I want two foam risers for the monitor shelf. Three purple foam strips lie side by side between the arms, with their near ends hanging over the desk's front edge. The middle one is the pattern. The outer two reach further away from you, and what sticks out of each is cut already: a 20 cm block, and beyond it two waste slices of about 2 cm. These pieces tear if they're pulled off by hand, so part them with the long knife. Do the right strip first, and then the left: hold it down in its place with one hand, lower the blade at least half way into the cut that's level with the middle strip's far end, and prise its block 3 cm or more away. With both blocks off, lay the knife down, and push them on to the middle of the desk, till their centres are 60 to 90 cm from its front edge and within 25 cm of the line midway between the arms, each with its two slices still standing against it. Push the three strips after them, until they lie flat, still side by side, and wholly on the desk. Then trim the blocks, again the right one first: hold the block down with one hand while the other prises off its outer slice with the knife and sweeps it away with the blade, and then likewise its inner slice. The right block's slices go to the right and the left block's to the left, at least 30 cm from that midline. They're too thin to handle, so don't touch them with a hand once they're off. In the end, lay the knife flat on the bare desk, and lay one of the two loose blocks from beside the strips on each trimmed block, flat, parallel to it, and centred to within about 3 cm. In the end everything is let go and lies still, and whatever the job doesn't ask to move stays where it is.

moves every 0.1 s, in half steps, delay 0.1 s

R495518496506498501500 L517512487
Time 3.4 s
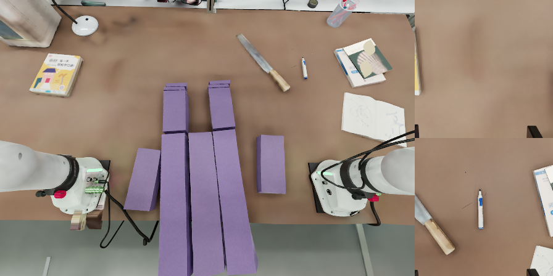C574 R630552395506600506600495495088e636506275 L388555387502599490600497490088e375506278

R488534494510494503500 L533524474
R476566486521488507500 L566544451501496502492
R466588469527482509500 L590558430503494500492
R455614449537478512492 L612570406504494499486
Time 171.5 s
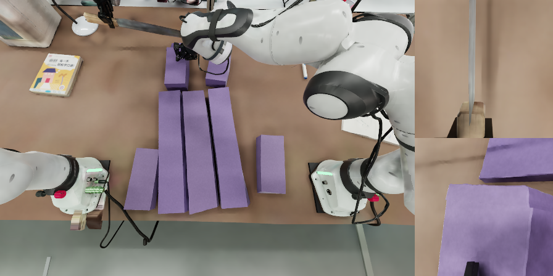C574 R466658397436575518577562516000e575564304 L391643433484599502501502400020e390532319

R494518495 L502496499
R494518495 L502494496
R494520495 L501496494
R494520495 L499496493
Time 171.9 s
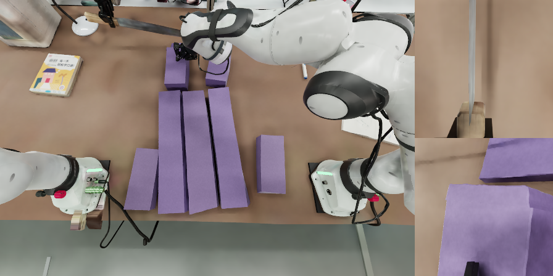C574 R466658397436575518577562516000e575564304 L391643433485599502500503400020e390532319

R494518495 L499498493
R494518495 L499498493
R494518495 L499496493
R494518495 L501496494
R494518495 L501496494
R494518495 L501496494
R494518495 L501498494
R494520495 L501498494
R494520495 L501500494
R494518495 L501502494
R494518495 L499502496
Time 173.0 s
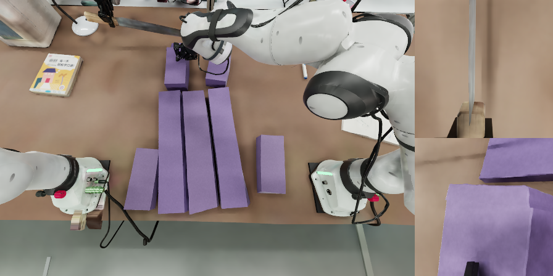C574 R466658397436575518577562516000e575564304 L391643433485599502500502400020e390532319

R494518495
R494518495
R494518495
R494518495
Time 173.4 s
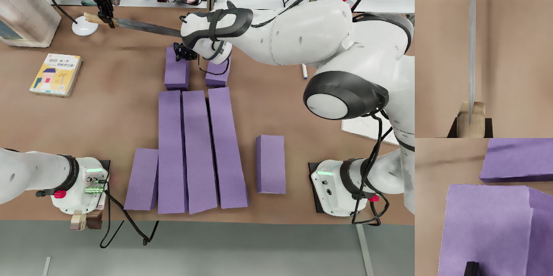C574 R466658397436575518577562516000e575564304 L391643432485599502501502400020e390531319

R494520495
R494518495 L505516491500500497490
R494518495 L511530479501500494490
R494518495 L522554460500500490490
R494518495 L527570444501500484490
R495520496 L532568440500500487490
R494520495 L530556441500500487490
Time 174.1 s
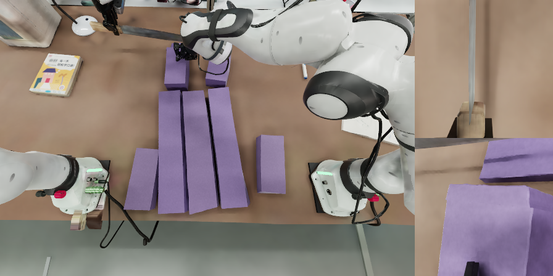C574 R466658397436575518577562516000e575564304 L395652426490599502501502400020e390530318

R494518495 L532534450501500492490
R495518496 L535516457
R495518496 L525502473
R494518495 L517496487
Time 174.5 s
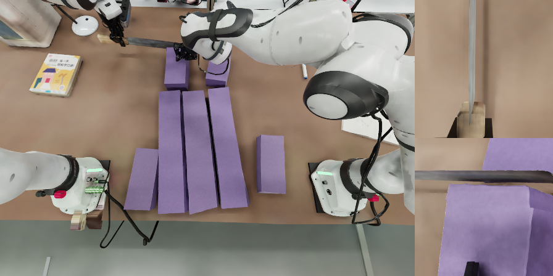C574 R466658397436575518577562516000e575564304 L399658419493600501500501400020e390529316

R494518495 L515504496
R495518496 L517516502
R495518496 L522534503
R495518496 L525550503500496497490
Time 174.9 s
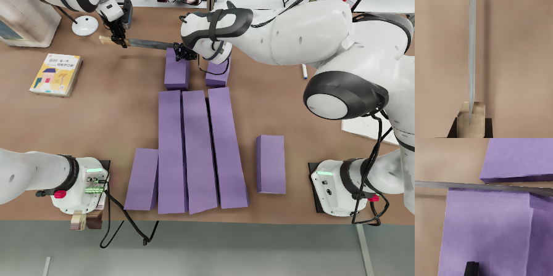C574 R466658397436575518577562516000e575564304 L401658417494600502500502400020e390528315

R495520496 L523564507501496494490
R495520496 L519576511501498494490
R495518496 L511564511
R495518496 L504546512
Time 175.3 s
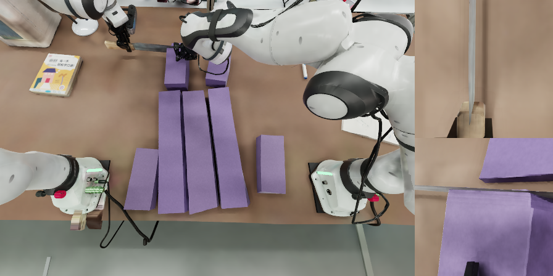C574 R466658397436575518577562516000e575564304 L405665417496600502501502400020e391530317

R495518496 L500528513
R495518496 L498514514
R495518496 L498512524
R495518496 L500516533
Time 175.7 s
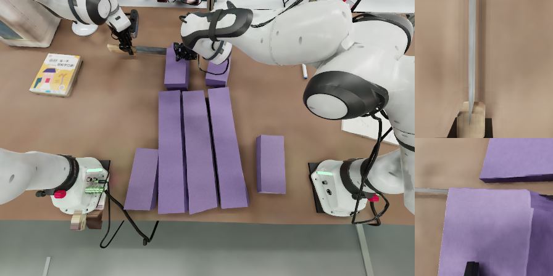C574 R466658397436575518577562516000e575564304 L405667416496600502501502400020e392532318

R495520496 L500516543500500497490
R495520496 L501518550
R495518496 L502518554
R495518496 L502516554
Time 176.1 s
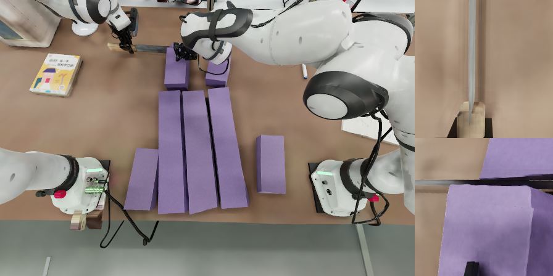C574 R466658397436575518577562516000e575564304 L405667420497600503502503400020e392534320

R495518496 L503516543
R495518496 L503514533
R495518496 L503512523
R495518496 L502512516
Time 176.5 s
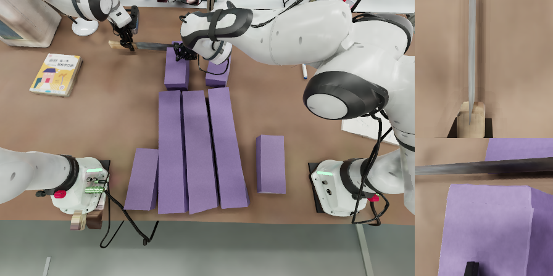C574 R466658397436575518577562516000e575564304 L405668424497600503502503400020e392536322

R495518496 L503510513
R495520496 L503510513
R495520496 L500510513
R495518496 L500508510
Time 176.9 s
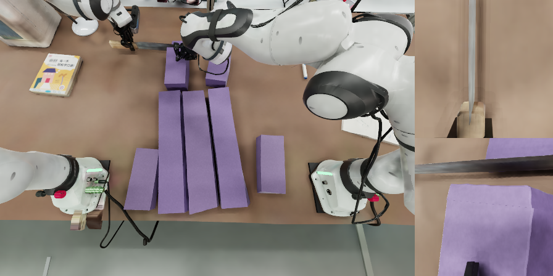C574 R466658397436575518577562516000e575564304 L405668424497600502501502400020e392537323

R495518496 L499506506
R495518496
R495518496
R495518496
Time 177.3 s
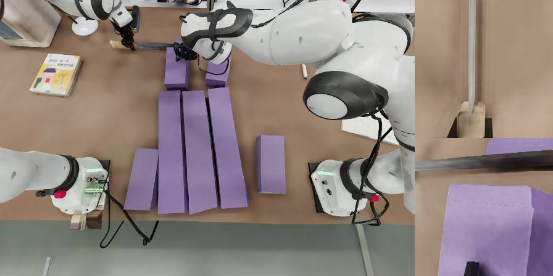C574 R466658397436575518577562516000e575564304 L405670426498600502501502400020e392538324

R495520496
R495520496
R495518496
R495518496
R495518496
R496518495
R496520495
R496520495
R496520495
R496518495
R496518495
R496520495
R496520495
R496520495 L501498484497492500490
R496520495 L502496473494484499490
R496520495 L506496455493472498490
R496520495 L508494445493464498490
R496520495 L513492439496458498490
